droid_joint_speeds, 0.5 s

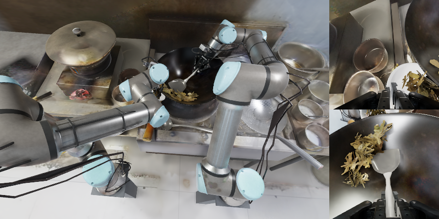R joints 86 -50 64 -76 -66 47, 643 -111 83, -40 44 -81, 82 56 -10, 16. L joints 40 -100 126 -117 -57 -224, 461 188 138, 43 33 -84, -1 -93 -38, 7. Camera -122 42 888, 51 2 -86, 8 -100 2

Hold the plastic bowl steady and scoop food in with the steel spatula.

[0.00, 0.00, 0.00, 0.01, 0.01, 0.01, 1.00, 0.00, 0.00, 0.00, 0.00, 0.00, 0.00, 1.00]
